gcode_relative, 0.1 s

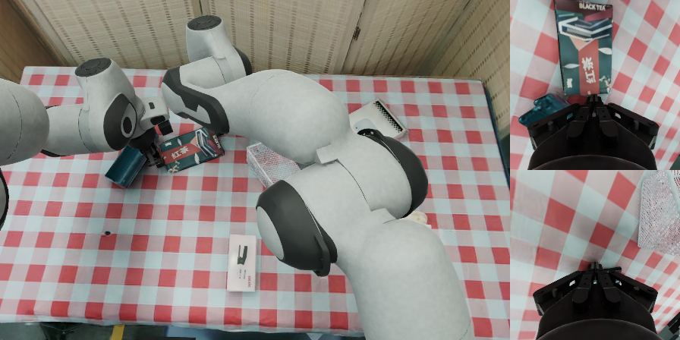R 614 103 25, -19 0 -98, -90 -40 18, 1. L 513 259 25, -16 -14 -98, -89 -41 20, 1. Camera 145 -18 869, 38 2 -92, 3 -100 -1

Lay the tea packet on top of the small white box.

T1 G91 G1 X0.0 Y0.0 Z0.0 A0.0 B0.0 C0.0 S0.0
T2 G91 G1 X0.0 Y0.0 Z0.0 A0.0 B0.0 C0.0 S0.0
